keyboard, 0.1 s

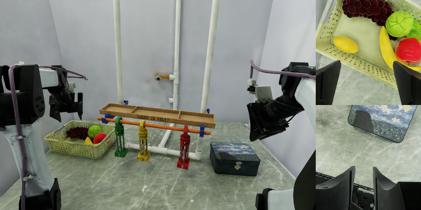R 320 287 491, -17 74 65, 96 -1 26, 25. L -407 334 735, -14 76 63, 97 -3 25, 82. Camera 520, 0 35 94, 100 0 0

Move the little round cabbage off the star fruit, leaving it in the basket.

L> d7 f10 w6 k1 e1 l1
